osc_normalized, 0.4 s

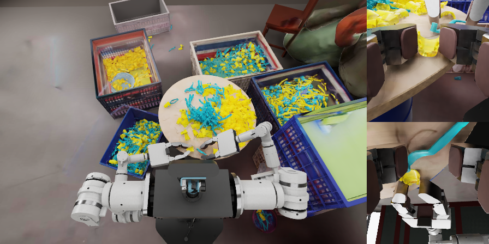R 342 -99 20, -4 68 -74, -100 -5 1, 59. L 365 4 20, 23 -96 -16, -97 -24 0, 28. Camera -102 27 1354, 46 1 -89, 0 -100 -1

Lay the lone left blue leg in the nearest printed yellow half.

[0.030, -0.007, -0.010, 0.000, 0.000, 0.000, -0.18, 0.000, 0.000, 0.000, 0.000, 0.000, 0.000, 0.45]
